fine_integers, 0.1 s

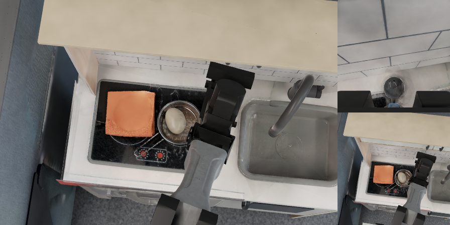R 465 -115 17, 69 -11 -71, -17 -99 -1, 15. Camera 161 -30 1217, 22 2 -98, 10 -99 0
46469,-11495,1718,28464,-2498,11615,1506

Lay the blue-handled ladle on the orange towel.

46450,-11460,5542,28453,-2497,11634,0
